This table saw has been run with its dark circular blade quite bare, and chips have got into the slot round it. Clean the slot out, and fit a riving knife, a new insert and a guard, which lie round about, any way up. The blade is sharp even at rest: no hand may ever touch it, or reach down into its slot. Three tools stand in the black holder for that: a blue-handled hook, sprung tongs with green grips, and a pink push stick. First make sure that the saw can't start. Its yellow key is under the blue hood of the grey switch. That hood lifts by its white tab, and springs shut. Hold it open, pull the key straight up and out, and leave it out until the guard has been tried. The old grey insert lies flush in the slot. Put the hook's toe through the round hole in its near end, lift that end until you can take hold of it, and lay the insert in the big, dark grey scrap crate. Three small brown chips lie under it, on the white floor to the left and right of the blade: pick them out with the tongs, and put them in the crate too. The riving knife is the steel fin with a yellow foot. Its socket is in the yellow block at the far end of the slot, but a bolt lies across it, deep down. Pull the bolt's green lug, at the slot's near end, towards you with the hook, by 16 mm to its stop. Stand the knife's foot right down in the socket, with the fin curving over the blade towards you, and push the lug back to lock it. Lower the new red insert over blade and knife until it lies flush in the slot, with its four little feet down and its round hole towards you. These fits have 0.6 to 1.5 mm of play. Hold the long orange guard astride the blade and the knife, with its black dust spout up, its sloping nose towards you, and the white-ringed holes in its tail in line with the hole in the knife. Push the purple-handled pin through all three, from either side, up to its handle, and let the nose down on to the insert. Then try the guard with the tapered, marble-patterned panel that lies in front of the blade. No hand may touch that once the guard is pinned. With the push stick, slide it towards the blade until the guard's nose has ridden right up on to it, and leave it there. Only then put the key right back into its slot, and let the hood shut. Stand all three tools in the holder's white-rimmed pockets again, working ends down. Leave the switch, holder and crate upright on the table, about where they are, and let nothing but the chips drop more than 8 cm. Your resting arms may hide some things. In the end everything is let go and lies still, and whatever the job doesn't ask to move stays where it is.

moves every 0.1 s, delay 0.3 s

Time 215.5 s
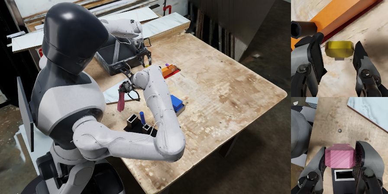C546 R465701458442571540567514573034e521668357 L503731542538577449408538489036e433648518

R452510537497505498490e484486556 L494486487477483500490
R454508533500503498490e482487549 L495486486478483500490e469493516
R464507526501502497490 L494486486478483500490e467493515
R470506521501502498490 L497482486478484498490
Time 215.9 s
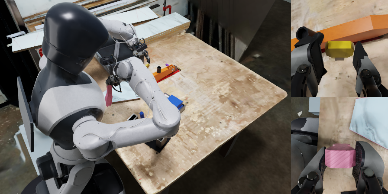C546 R446706475445574540575522563034e519666380 L501725536553558438416528454036e425646523

R480503513 L496487489483488500490
R487501508500501499490 L496491492487491500490
R494499504 L497493495491493500490
R497498501 L497495496493494500490
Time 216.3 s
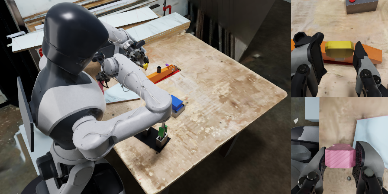C546 R433709486449575543578519559034e513663395 L500720530568538438430510430036e415644528

L498496497496497500490
L499498499
hold
hold
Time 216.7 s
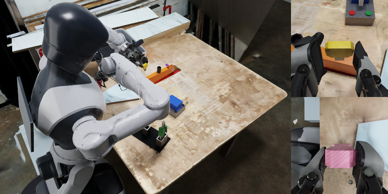C546 R431710487450575543579518559034e511662397 L499718528574530440437500422036e411642528

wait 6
R501514501
R502528502
R509525505
R515513509
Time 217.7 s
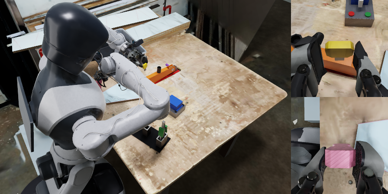C546 R431710488450575544579518559034e511663397 L499718528574530440437500422036e411642528

R521504515
R522503515
R523503516
R524503515
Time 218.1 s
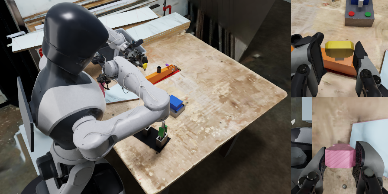C546 R434717490450575543578518559034e512666398 L499718528574530440437500422036e411642528

R524504515
R524504515
R522504514
R520504512
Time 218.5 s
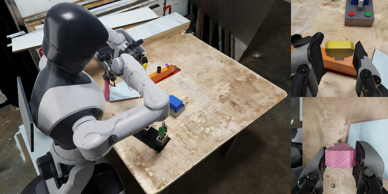C546 R443716497449574543578519560034e511666399 L499718528574530440437500422036e411642528

R518504510
R513505506
R511505505
R511505505
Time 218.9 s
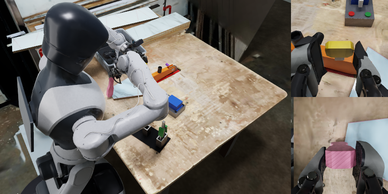C546 R448716501449574543578519560035e510666400 L499718528574530440437500422036e411642528

R512505505
R511505504
R511505504
R511505504
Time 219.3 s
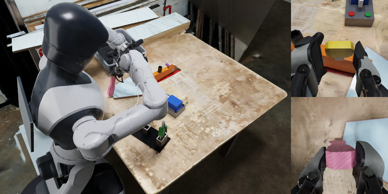C546 R451716504449574543578519560035e510667401 L499718528574530440437500422036e411642528

R511505504
R509505502
R507505501
R506505500
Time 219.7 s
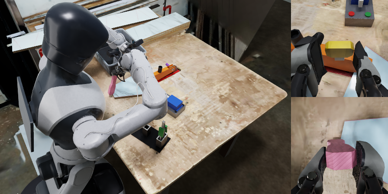C546 R453716505449574543578519560035e509667402 L499718528574530440437500422036e411642528

R506505500
R506505500
R506505500
R506505500
R505504500
R505504500
R505504500
R505504500
R504504500
R504504500
R504504500
R504504500
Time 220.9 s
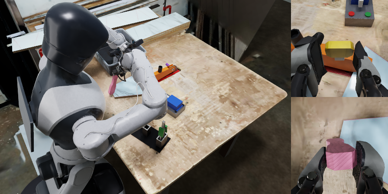C546 R454716505449574543578519559035e509666401 L499718528574530440437500422036e411642528

R504504500
R504504500
R493505491502500493490
R481505482505500486490
R483504483503499489490
R481503482503499490490
R477500481505500488490
R479500483503498491490
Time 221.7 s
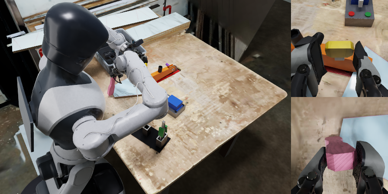C546 R450717502458578547580508559035e510664400 L499718528574530440437500422036e411642528

R480499486503498492490
R481500486504499489490
R482500487503497493490
R497500498501498497490
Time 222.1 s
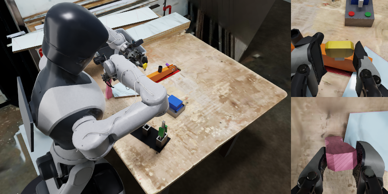C546 R444718496470580551581493558035e509659400 L499718528574530440437500422036e411642528

R510499507
R512498509
R510499508
R508499506
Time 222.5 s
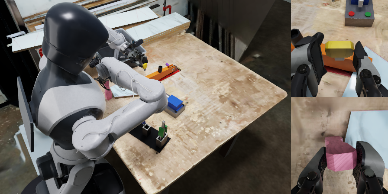C546 R441719494476581554580484559035e508656401 L499718528574530440437500422036e411642528

R506499504
R505500503
R506500504
R507500504
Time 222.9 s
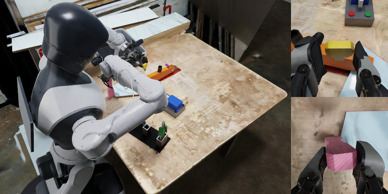C546 R444718497476581554579484559035e508656401 L499718528574530440437500422036e411642528

R507500504
R506500504
R505500503
R503500501
